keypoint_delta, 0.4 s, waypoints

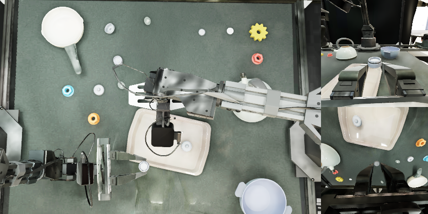R 31 746 107, 4 100 0, -100 4 1, 18. L -24 761 -62, 100 -8 0, 0 0 -100, 24. Camera 856, 3 99 11, 100 -3 0

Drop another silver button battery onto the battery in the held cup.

R461439357475501501511499501 L500500500500500509500500491
